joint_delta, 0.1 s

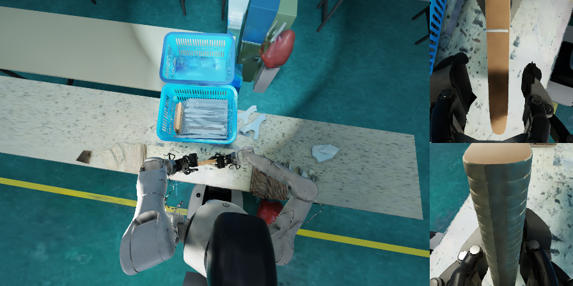R joints 9 -61 -21 -94 -18 -40 -10, 323 121 149, -30 93 -22, 95 31 0, 22. L joints 94 94 -63 -133 10 -36 60, 300 196 205, 22 -65 -73, -95 -31 0, 54. Camera 299 81 1013, 17 3 -98, 15 -99 0

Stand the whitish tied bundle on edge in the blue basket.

R500500500500500500500478 L520509482492471521493476
